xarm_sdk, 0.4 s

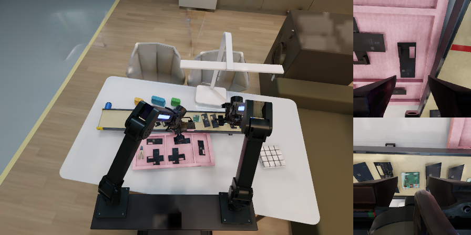R 440 -288 115, 26 2 -97, -4 100 1, 46. L 380 -22 70, 6 -26 -96, 99 14 2, 52. Camera -151 -13 1073, 55 2 -84, 4 -100 0
right.set_servo_cartesian([440.0, -287.9, 115.0, 179.3, 15.1, -177.7])
right.set_gripper_position(469)
left.set_servo_cartesian([379.5, -21.9, 69.5, 178.6, 15.2, 97.6])
left.set_gripper_position(528)

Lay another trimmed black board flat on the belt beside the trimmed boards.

right.set_servo_cartesian([440.4, -290.6, 115.9, 180.0, 15.1, -178.2])
right.set_gripper_position(468)
left.set_servo_cartesian([373.7, -22.7, 64.7, 180.2, 15.3, 97.5])
left.set_gripper_position(531)
